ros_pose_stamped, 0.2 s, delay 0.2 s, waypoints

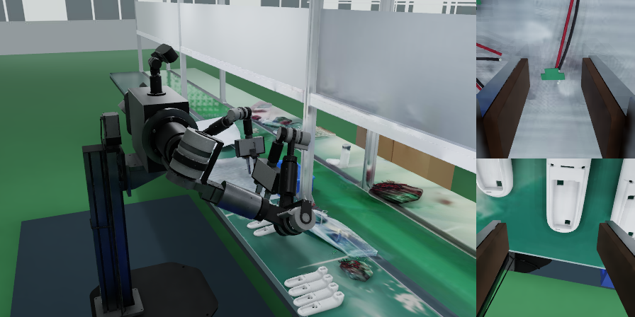R 321 -255 91, -24 8 -97, 14 -98 -12, 45. L 496 213 31, 3 -21 -98, -100 -1 -2, 25. Camera -337 -1654 842, 35 87 -34, 93 -38 0
right_pose: {position: {x: 0.3209, y: -0.2545, z: 0.0910}, orientation: {x: -0.989, y: -0.078, z: 0.117, w: 0.051}}
right_gripper: {position: 0.0452}
left_pose: {position: {x: 0.4964, y: 0.2127, z: 0.0306}, orientation: {x: 0.707, y: -0.699, z: 0.083, w: 0.065}}
left_gripper: {position: 0.0252}

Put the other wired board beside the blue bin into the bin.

right_pose: {position: {x: 0.3208, y: -0.2546, z: 0.0912}, orientation: {x: -0.989, y: -0.078, z: 0.117, w: 0.051}}
right_gripper: {position: 0.0444}
left_pose: {position: {x: 0.4971, y: 0.2128, z: 0.0182}, orientation: {x: 0.699, y: -0.707, z: 0.073, w: 0.076}}
left_gripper: {position: 0.0245}
